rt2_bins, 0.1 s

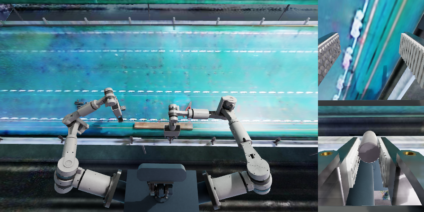R 312 -57 47, 2 0 -100, 0 -100 0, 19. L 443 292 104, 1 0 -100, -94 -34 -1, 62. Camera -82 0 1233, 48 2 -88, 2 -100 -1

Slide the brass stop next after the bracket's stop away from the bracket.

0 128 123 128 128 128 128 210 128 128 128 128 128 128 55
